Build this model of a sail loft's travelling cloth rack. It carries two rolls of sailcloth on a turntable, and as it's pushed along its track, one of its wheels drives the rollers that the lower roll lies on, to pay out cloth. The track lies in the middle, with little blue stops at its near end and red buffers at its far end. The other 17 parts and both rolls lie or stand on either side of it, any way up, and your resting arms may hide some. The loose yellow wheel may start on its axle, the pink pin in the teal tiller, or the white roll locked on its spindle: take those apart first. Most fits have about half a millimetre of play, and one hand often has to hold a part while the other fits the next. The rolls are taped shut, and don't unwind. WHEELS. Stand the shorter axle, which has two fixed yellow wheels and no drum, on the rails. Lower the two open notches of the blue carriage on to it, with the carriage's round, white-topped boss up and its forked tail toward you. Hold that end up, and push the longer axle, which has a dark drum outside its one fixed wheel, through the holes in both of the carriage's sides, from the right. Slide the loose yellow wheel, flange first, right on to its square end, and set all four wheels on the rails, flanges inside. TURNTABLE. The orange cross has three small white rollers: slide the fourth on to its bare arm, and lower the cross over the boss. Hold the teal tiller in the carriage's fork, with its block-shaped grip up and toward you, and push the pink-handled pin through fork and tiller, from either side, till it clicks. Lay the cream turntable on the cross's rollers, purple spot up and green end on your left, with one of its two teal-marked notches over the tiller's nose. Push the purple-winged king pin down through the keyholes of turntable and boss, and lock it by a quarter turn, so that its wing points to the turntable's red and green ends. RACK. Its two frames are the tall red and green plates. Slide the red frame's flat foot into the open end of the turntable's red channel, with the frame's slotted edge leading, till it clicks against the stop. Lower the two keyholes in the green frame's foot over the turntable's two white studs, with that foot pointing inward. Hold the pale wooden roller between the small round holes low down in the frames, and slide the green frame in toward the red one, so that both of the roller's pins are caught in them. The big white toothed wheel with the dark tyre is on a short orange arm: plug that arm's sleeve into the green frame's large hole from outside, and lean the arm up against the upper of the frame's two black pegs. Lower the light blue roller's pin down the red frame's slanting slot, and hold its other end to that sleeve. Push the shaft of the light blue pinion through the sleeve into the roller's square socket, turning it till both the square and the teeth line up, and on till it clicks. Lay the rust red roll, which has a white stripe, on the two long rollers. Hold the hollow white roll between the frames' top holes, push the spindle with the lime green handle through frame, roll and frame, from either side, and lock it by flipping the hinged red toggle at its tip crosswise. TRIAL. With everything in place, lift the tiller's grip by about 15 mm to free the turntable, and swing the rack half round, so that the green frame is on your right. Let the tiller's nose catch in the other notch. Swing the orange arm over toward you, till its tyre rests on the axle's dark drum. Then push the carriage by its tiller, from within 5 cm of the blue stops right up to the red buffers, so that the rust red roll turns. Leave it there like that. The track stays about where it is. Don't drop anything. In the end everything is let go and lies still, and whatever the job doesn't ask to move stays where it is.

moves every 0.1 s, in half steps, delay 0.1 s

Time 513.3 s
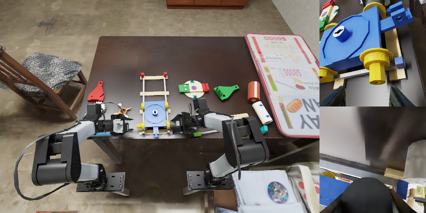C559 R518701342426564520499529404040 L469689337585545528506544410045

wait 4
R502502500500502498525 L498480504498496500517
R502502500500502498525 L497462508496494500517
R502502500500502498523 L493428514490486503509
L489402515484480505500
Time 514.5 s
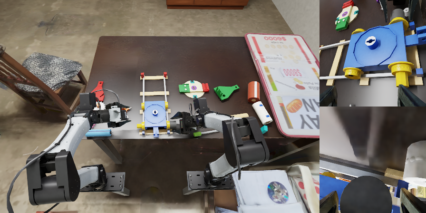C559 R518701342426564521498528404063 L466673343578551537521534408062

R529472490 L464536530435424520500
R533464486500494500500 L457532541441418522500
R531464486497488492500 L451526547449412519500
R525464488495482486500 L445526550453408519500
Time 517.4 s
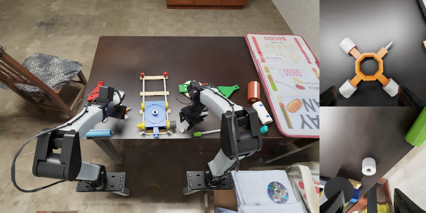C559 R534694337474596487551503414035 L450693360512586550597501475062

hold
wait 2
R496512498 L502512506
R494524496500498500500 L503522512
R490540493 L505534520
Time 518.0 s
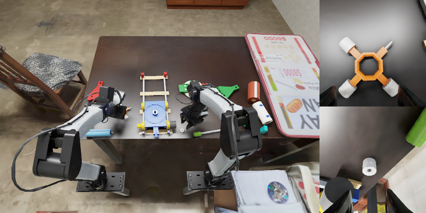C559 R534694337474596488552503414035 L450695361512587548597501474062

R489552491500496500500 L506534526
R489556491 L506530526506498498500
R492548499 L506524524506498498500
R492540503 L503520520506498498500
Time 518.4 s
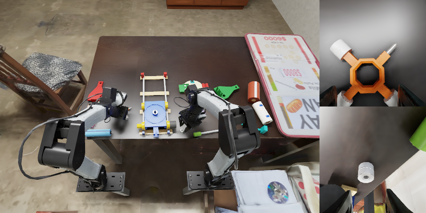C559 R533700335474596485554502416035 L451700364512587548597500474062

R492536503 L503518516
R492534499 L503518514
R494530498 L503512508
R496528496 L503514508
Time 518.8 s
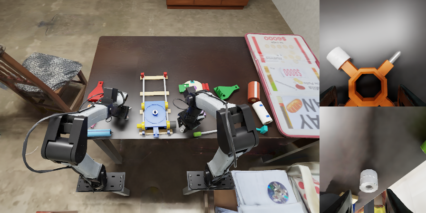C559 R532703336474596487555503416035 L451703366513586549597500474062

R496530496 L501514508
R496530494 L500516506
R496526494 L500512504
R498520496 L500506502
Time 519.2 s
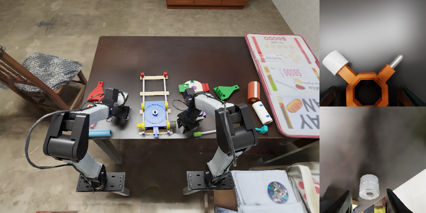C559 R531705335474596487555503417035 L452705367513586549597500474062

R498516498
R500516496 L500504500
R500516494 L500504498
R500514494 L500506498
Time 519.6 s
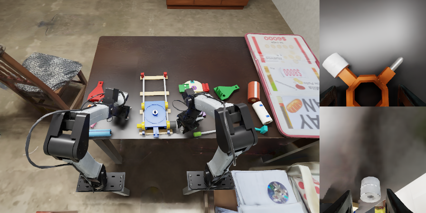C559 R531706335474596487554503416035 L452704367513586550597500474062

R498508498 L498506498
L498502498
L500500500
hold
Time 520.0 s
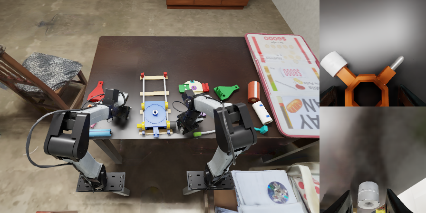C559 R531707335474596488553503415035 L452705367513586549597500475062

hold
hold
R502500498500500500465 L500498500500500500460
R502500498500500500465 L500498500500500500460
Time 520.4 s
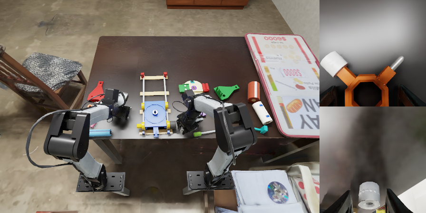C559 R531707335474596487553503415018 L452705367513586550597500475044

R502500498500500500482 L500500500500500500460
R500498500500500500482 L500500500500500500462
R500498500500500500482 L500500500500500500462
L500500500500500500462
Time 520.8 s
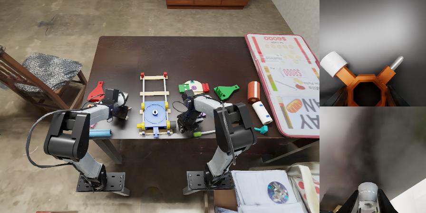C559 R531707335474596487553503415019 L452705367513586550597500475039

hold
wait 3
R500482502 L500484500
R500464502 L500470500
R500438504 L500442500
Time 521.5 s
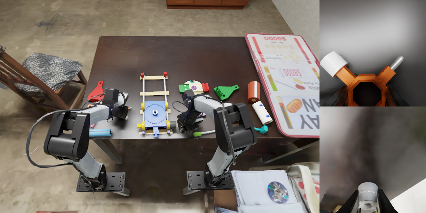C559 R531707335474596487553503415019 L452705367513586550597500475039

R503412508504498502490 L502416500
R501402518514490507490 L508384505504504498490
R501406518523482511490 L515368509508510497490
R504424524531468514490 L540374497506524498490
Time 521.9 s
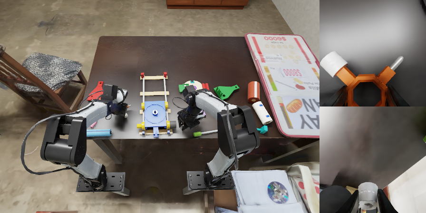C559 R531697337473596491555508417019 L452693368513585551597500475039

R504434534541458517490 L565390486502538500490
R505432548553448521490 L602414469498556500490
R500426556564440522490 L626428462494568500490
R498420566575434519490 L639438451494576498490
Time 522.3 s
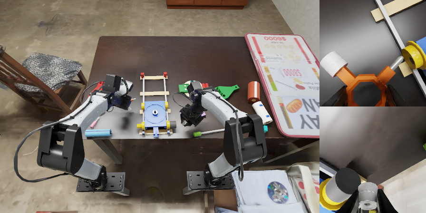C559 R533690341468595502569525432019 L465681367522585548590502455039

R498418568583428517490 L641444447494578498490
R500416566587426508490 L635466441492576501490
R502412564590426504490 L624484440490574501490
R502406562594428496490 L599508450490562501490
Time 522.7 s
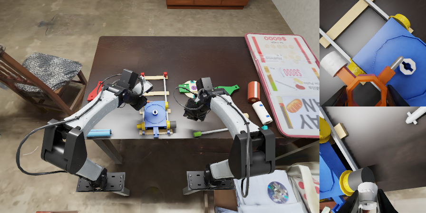C559 R534680348460589522583545468019 L487675361538585537567502426039

R504400562596428492490 L578520465492550501490
R506394558599430486490 L553522479494536500490
R508390556601432479490 L539512489498526498490
R509386548603436473490 L528494496502518494490
